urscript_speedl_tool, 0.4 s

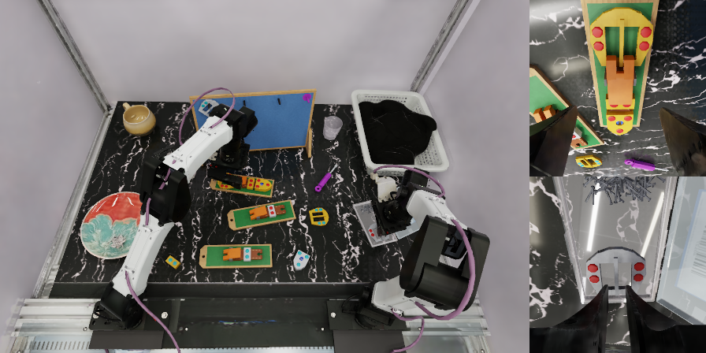R 372 857 358, -7 97 25, 97 0 26, 15. L -63 821 529, -12 99 2, 16 0 99, 84. Camera 889, 2 84 54, 100 -2 0

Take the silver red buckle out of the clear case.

speedl(in_tool([0.000, 0.001, -0.002, 0.00, 0.01, 0.00]), a=5) # right
rq_move(213) # right
speedl(in_tool([0.000, 0.000, 0.000, 0.00, 0.00, 0.00]), a=5) # left
rq_move(0) # left
